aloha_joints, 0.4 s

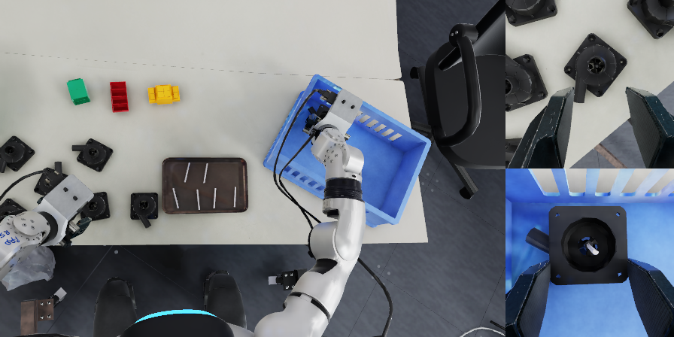R joints -68 -50 35 55 91 48 -34, 399 -324 46, 48 -29 -83, -52 -85 0, 53. L joints -32 80 -16 -32 -76 73 -5, 229 170 69, 29 -30 -91, -70 -71 1, 39. Camera 141 3 860, 20 -19 -96, -6 -98 18
[-0.566, 1.397, -0.273, -0.550, -1.320, 1.278, -0.079, 0.47, -1.192, -0.880, 0.607, 0.953, 1.585, 0.832, -0.597, 0.65]

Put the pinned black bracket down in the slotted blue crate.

[-0.567, 1.397, -0.273, -0.550, -1.320, 1.278, -0.079, 0.49, -1.185, -0.881, 0.608, 0.952, 1.585, 0.836, -0.600, 0.83]
